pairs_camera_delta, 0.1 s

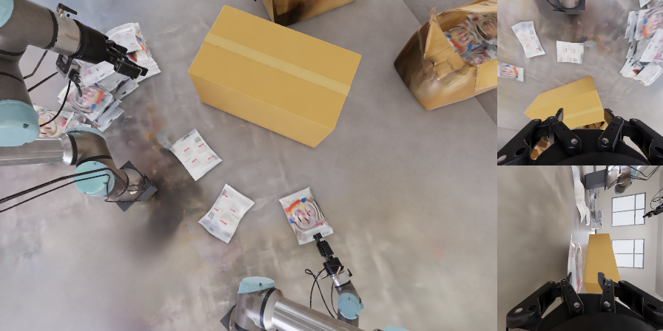R 325 333 1040, -38 -84 40, -9 -40 -91, 60. L -320 -294 622, 34 -14 93, -70 -70 15, 87. Camera 1165, 0 -20 -98

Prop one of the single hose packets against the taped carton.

R: position x=-6 y=-15 z=-1 rotation rx=+1.3 ry=-0.7 rz=+0.0 grip=+1 | L: grip=+1
